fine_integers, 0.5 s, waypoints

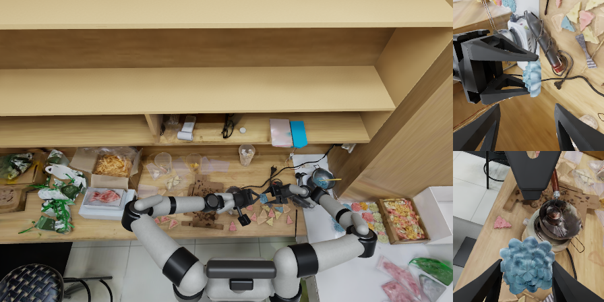R 371 -148 217, -7 82 -57, 95 23 20, 44. L 352 -90 261, 31 -77 -55, 4 59 -81, 50. Camera -114 45 1346, 55 -1 -83, 0 -100 1
37090,-14790,21662,-13622,-19216,-9328,4358,35169,-9029,26076,-1562,25244,-12915,5009

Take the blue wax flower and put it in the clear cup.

37074,-14791,21655,-13619,-19216,-9318,3796,36939,-13810,21973,-1576,25248,-12897,4926
